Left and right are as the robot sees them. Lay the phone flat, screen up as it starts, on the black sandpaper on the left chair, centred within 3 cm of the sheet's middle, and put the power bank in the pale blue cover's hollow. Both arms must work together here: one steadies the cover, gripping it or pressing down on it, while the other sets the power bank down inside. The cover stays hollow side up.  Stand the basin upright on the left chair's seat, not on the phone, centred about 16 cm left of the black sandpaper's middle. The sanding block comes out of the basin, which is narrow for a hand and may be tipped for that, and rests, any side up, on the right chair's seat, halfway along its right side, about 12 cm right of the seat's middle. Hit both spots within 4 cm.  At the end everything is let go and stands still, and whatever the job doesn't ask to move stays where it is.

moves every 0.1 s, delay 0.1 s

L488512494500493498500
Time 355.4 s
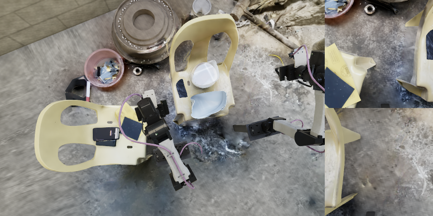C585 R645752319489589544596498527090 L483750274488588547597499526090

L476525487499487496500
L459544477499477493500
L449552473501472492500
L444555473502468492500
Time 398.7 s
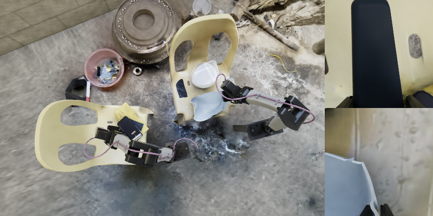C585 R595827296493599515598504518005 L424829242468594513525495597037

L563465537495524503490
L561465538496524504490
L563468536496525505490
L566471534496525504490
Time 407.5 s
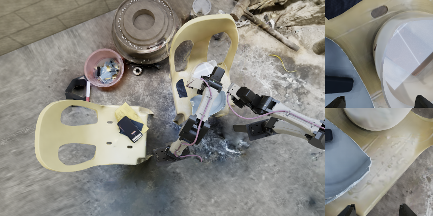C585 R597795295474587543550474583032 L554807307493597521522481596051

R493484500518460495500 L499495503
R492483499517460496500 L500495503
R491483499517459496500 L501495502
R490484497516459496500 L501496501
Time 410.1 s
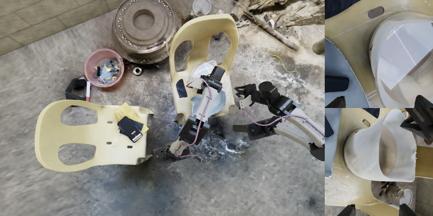C585 R595779295440571535462435566032 L554806308493597523521479595051

L502538506501499500493
L500548507500499500493
L500553509499499500492
L498556509
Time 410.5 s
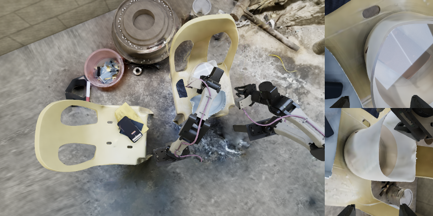C585 R595779295440571535463435567032 L554814310494596526520476595043

L498549508
L499541506
L500530503
L500523499
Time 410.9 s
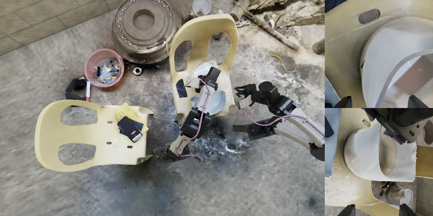C585 R595779295440571535463435567032 L554823313494596527518475595041

L498519495496501501475
L498519493496501502475
L497518493495501502471
L499516497497501501483
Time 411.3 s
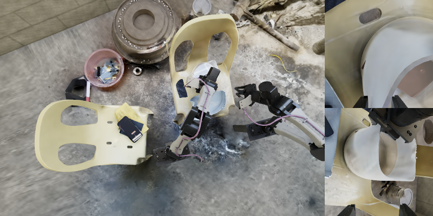C585 R595779295440571536463435567032 L554824311494597523518478596007

L500515502500501501493
L501514503501500501494
L501514503501500501494
L500514503501500501494
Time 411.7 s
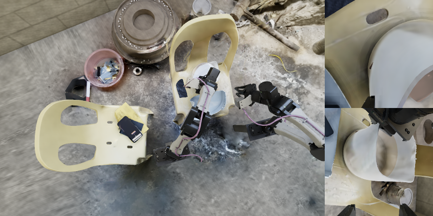C585 R595779295440571536463435567032 L553824311494597523520479596006

L501514503
L501513503
L500513503
L500513503
L500513503
L501513503
L501513503
L500513503
L500513503
L501512503501500501514
L501511503501500501507
L501511501500501501514
L499505494497501501506
L500500493497501500507
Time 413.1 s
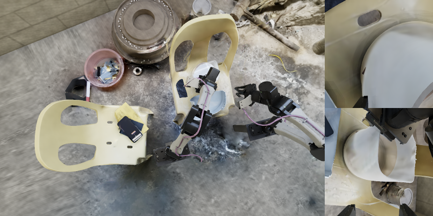C585 R595779295440571536463435567032 L554827314494596527519475595021

L498500491496501501500
L498500490496501501500
L498500490496501501500
L498500490496501501500
L498500491496501501500
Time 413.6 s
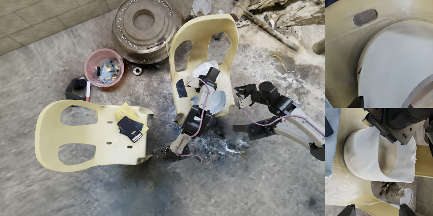C585 R595779295440571536463435567032 L554827314494596526519475595023

L499500492497501501500
L500499495
L501499497499501499487
L501498500500500499487
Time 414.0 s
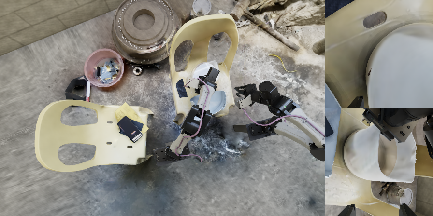C585 R595779295440571536463435567032 L553827312493597524520478595018

L502498500500500499482
L501499497499500500489
L500499500500500500493
L500499500500500500493
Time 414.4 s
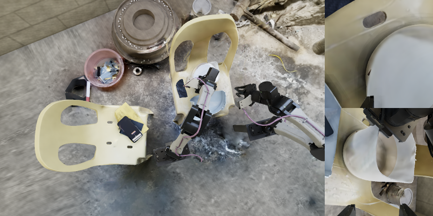C585 R595779295440571536463435567032 L553827312493597524520478595008

L500499500500500500493
hold
L505486509503501497493
L509473517506502494493
L511448524508505492493
L515423530510509490493
L509403525509515493493
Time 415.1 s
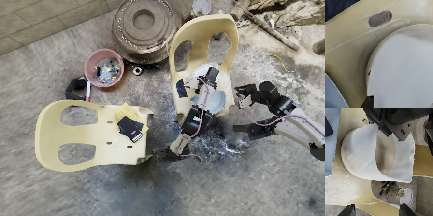C585 R595779295440571536463435567032 L552825308493599515524487596008

L504387525511518495493
L498378525514526498493
L491375518513533500493
L486384511513540505493
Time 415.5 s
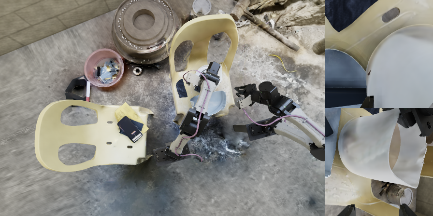C585 R595779295440572536463435567032 L550806308492599508545496589008

L482397504511543509493
L478411499511544514493
L476418497510545517493
L475420496514544519493
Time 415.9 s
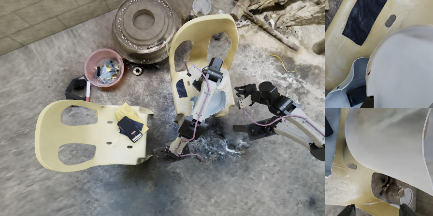C585 R595779295440572536463435567032 L543788305483598508578508562008

L476418498518544520493
L475417500524541522493
L475420500528540523493
L471423502531537526493
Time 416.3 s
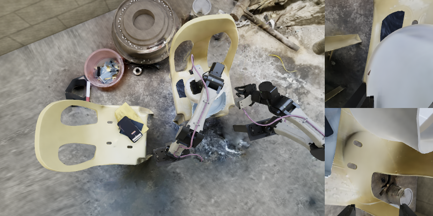C585 R595779295440572536463435567032 L535774300470593523594525525008

L466423507535534528493
L462418516540527529493
L460411524546522528493
L460406532549515526493
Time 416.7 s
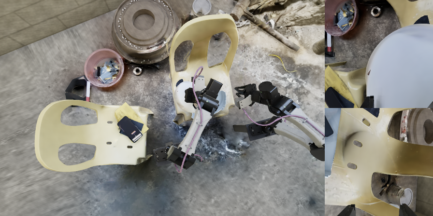C585 R595779295440572536463435567032 L524765292462580546588546493008

L461402536552509524493
R490495501504499503500 L460397539552502523493
R480490503507497505500 L460392539554497522493
R464481506512495510500 L462386538554492520493
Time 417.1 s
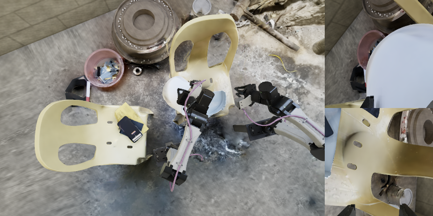C585 R593778295438570535462434565032 L515758296457561567573567486008

R453474510516495514500 L462380535556489518493
R446468513519495518500 L463374532557487517493
R444463514521495520500 L461367528559485516493
R444461516521495521500 L461360524560484516494
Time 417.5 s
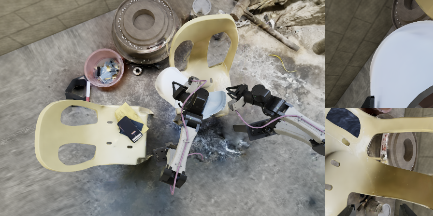C585 R578773295428558538464422551032 L510752304452544576560580491007

R444460515521495521500 L458353520562481518494
R444458515522495521500 L457348517563480519494
R443453514524494522500 L458344514564478521494
R442446514525494524500 L460348511563479520494
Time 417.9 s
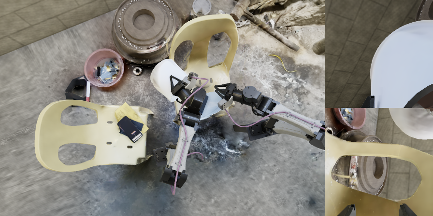C585 R561769298418542539472411537032 L506744309448529580549587500007

R442440514526493525500 L462352507562479519494
R443438512526493526500 L464360503559480516494
R444439510526493526500 L466365498558481513494
R446441508525492526500 L468368493557482510494
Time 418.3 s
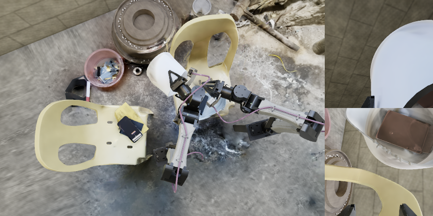C585 R543760302410519538486402517032 L505739313444519581540591506007

R447442506525492525500 L470373489555483507494
R458447503521493522500 L471377486554484505494
R469453499518494519500 L473382483552486503494
R485464497513496514500 L475387481551487500494
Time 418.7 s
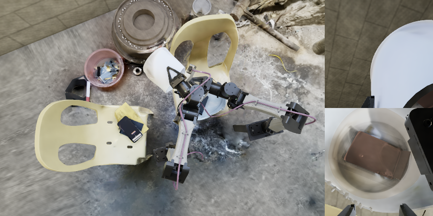C585 R527751304406498533502400499032 L502734316441509580532594513007

R493473497509497510500 L478392479549489498494
R498481497506498507500 L481397477548491496494
R498485498505499505500 L483402476546493494494
R499487499504499505500 L486406475545494493494
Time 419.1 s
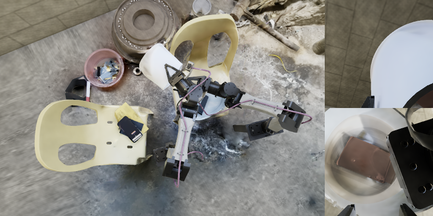C585 R526747304405492531507400495032 L500730317437501577525595519007

R499488499504499504500 L488410475544496492494
R499490499503499504500 L490413476543497491494
R499494500 L491415476542498491494
R500497500 L491416476542498491494
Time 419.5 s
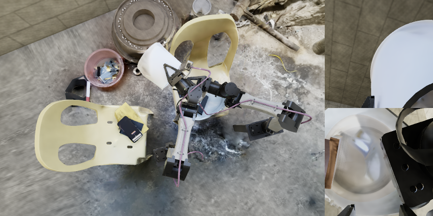C585 R526744303405487530511401492032 L499728316435499576523595522007

L491417477541499491494
L492420478540499491494
L494425479538500491494
L496433480535501492494
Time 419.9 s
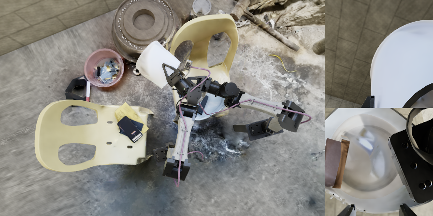C585 R525744303405486530512401491032 L497721315432493573524592531007

L498445482531502493494
L499458485526502494494
L500469490521502495494
L501477495517502497494
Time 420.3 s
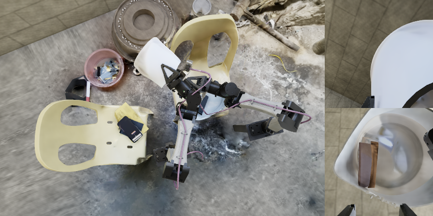C585 R525744303405486530512401491032 L496712312432485571526586544007

L502481497515502497494
L502483497513502498494
L502486498511502498494
L502490500509502499494
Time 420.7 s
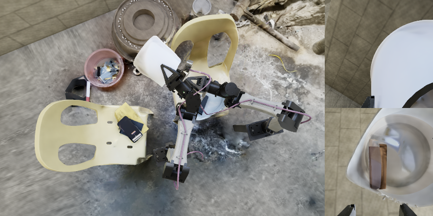C585 R525744303405486530512401491032 L496709311431481570528582550007

L503493501507502499494
L503496502504502500494
L503499503502502500494
L503501504
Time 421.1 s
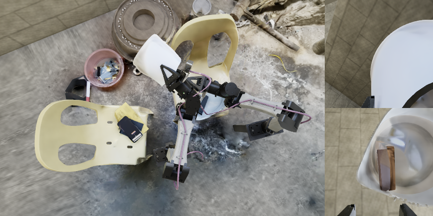C585 R525744303405486530512401491032 L496707310431478569528579554007

L503501504
L503501503
L502499502
L501498500
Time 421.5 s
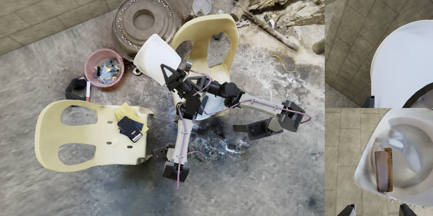C585 R525744303405486530512401491032 L496708311432478570528580553007

L500497499
L500498498
L500498498
L499498498
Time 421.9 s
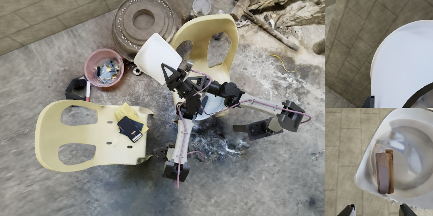C585 R525744303405487530511401491032 L497707311432478570529580553007

L499498498
L499498498
L499498498
L499498498
R488494505498502502500 L499498498
R476487510495504505500 L500498498
R465481515493505507496 L499498498
R460481517492506508500 L499498498
R464488517492505506500 L499498498
R468493517492505505500 L499498498
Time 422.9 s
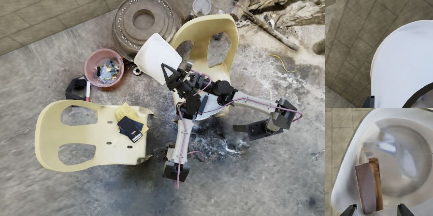C585 R514737307408481533519402495028 L497707311432478570529580553007

R473500515494504503500 L499498498
R476503513496503501500 L499498498
R478505511497502500500 L500498498
R478504510497502500500 L499498498
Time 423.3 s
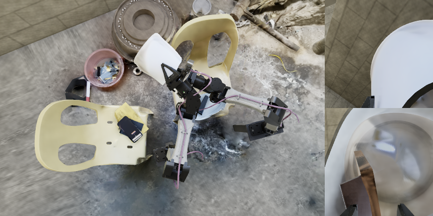C585 R507736312409480536521402498028 L497707311432478570529580553007

R479503510 L499498498
R480502510 L499498498
R480503509 L500498498
R480503509 L500498498
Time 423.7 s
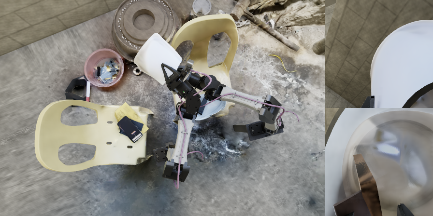C585 R502735314409479537522402499028 L497707311432478570529580553007

R485504506 L499498498
R490506504 L499498498
R494507504 L499499498
R495506504 L499498498
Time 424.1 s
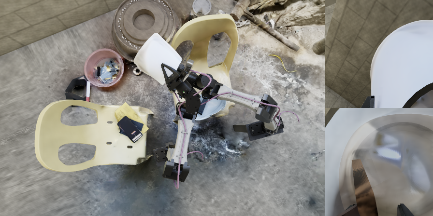C585 R499735315409480536521402499028 L496708311432478570529580553007

R496504504499502500483 L499498498
R496502504499502500483 L499497498
R498500504499502500479 L500497498
R498499503499501500487 L500496498
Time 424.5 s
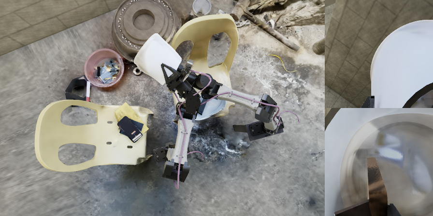C585 R498736315409480537521402499011 L496708311432478570529580552007

R498500503499501500489 L499496498
R499499502500501501490 L499496498
R499499502500501501490 L499496498
R499499502 L500496498
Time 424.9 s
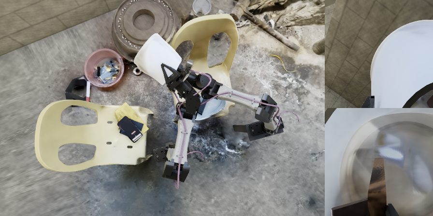C585 R498736315409481537520402500011 L496708311432478570529580552007

R499499502 L499497498
R499499502 L499496498
R499499502 L499496498
R500499502 L500497498
L499497498
L499497498
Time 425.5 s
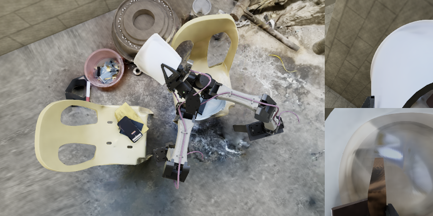C585 R498736315409481537521402500011 L496708311432478570529580552007

L499497499
L500497499
L500497499
R512500492502500503490 L500497499
R524500484504501506490 L500497499
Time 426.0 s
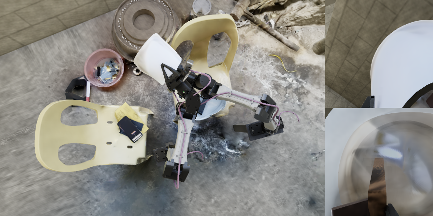C585 R498735315410480537522402499011 L496708311432478570529580553007

R544508473506501509490 L500497499
R558511464506502511490 L497495497503499499494
R563513458506502510490 L491492495505498499494
R564506457507504510490 L491492495505497499494
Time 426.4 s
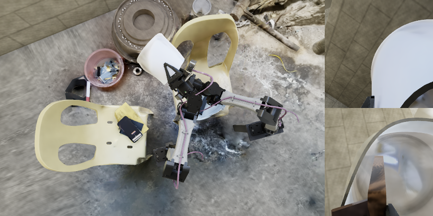C585 R511745304410473535527404496011 L498709312434480572530581550007

R565505472502503506490 L495492495504498499494
R565513487497502501490 L500492496504500499494
R557521513487500497490 L494497495502498496494
R549532536478500493490 L486501493499495493494
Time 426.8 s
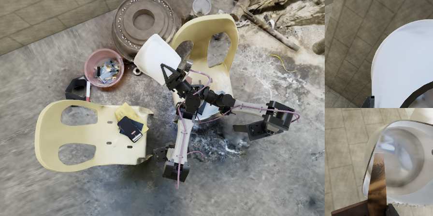C585 R529751296410472535529404498011 L496709311432480570529581551007

R544543551468500490490 L474507487495489489494
R539549544462495490490 L466514483492485485494
R539548530455492493490 L465520480490483484494
R540547523449492496490 L467526479489483483494
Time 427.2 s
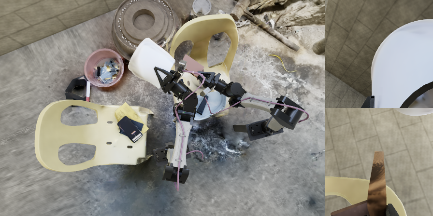C585 R544765318413494548522406527011 L486709306422489561531579553007

R545547517442494500490 L471531480488484484494
R549546514437497503490 L474533482488484484494
R550544505434500506490 L476535482488484484494
R549541498432502509490 L477536481489483484494
